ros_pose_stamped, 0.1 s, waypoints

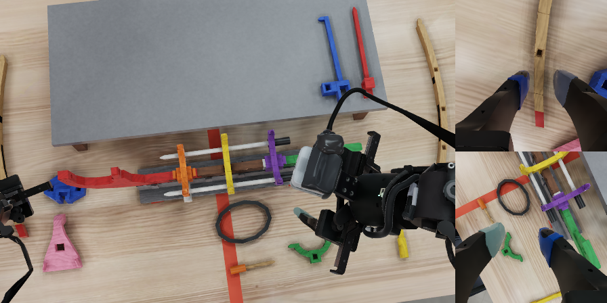R 234 -98 170, 24 52 -82, 90 -43 -1, 35. L 311 330 21, 33 10 -94, 29 -96 0, 23. Camera 130 14 824, 26 -3 -97, -12 -99 0
right_pose: {position: {x: 0.2345, y: -0.0976, z: 0.1701}, orientation: {x: -0.808, y: -0.509, z: -0.249, w: 0.162}}
right_gripper: {position: 0.0353}
left_pose: {position: {x: 0.3111, y: 0.3301, z: 0.0214}, orientation: {x: -0.975, y: -0.143, z: -0.171, w: 0.025}}
left_gripper: {position: 0.0232}

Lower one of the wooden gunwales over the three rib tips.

right_pose: {position: {x: 0.2344, y: -0.0975, z: 0.1700}, orientation: {x: -0.807, y: -0.510, z: -0.249, w: 0.163}}
right_gripper: {position: 0.0356}
left_pose: {position: {x: 0.3124, y: 0.3321, z: 0.0141}, orientation: {x: -0.975, y: -0.140, z: -0.168, w: 0.026}}
left_gripper: {position: 0.0000}
